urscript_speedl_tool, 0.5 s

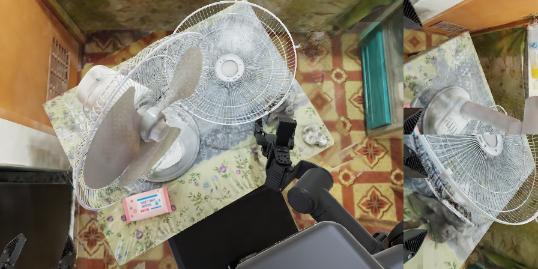R 238 1026 207, 10 71 70, 99 0 -15, 77. L -365 791 -104, 3 59 81, 100 0 -4, 108. Camera 1047, 0 99 16, 100 0 0

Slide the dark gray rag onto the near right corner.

speedl(in_tool([0.001, 0.000, 0.007, 0.00, 0.00, -0.01]), a=5) # right
rq_move(82) # right
speedl(in_tool([0.000, 0.000, 0.000, 0.00, 0.00, 0.00]), a=5) # left
rq_move(0) # left
